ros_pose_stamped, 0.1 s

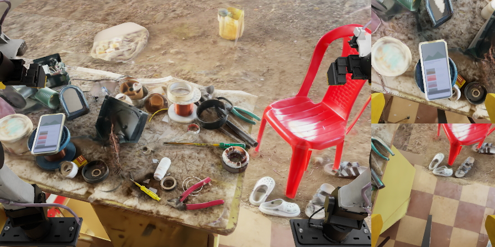R 276 -441 326, 49 1 -87, 1 -100 0, 94. L 273 449 312, 45 0 -89, 2 -100 1, 94. Camera -386 -3 830, 70 1 -71, 1 -100 0
right_pose: {position: {x: 0.2762, y: -0.4412, z: 0.3261}, orientation: {x: -0.967, y: -0.004, z: -0.255, w: 0.002}}
right_gripper: {position: 0.0940}
left_pose: {position: {x: 0.2725, y: 0.4487, z: 0.3117}, orientation: {x: 0.973, y: 0.009, z: 0.230, w: 0.002}}
left_gripper: {position: 0.0940}

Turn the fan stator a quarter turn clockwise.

right_pose: {position: {x: 0.2733, y: -0.4290, z: 0.3238}, orientation: {x: -0.968, y: -0.019, z: -0.251, w: 0.005}}
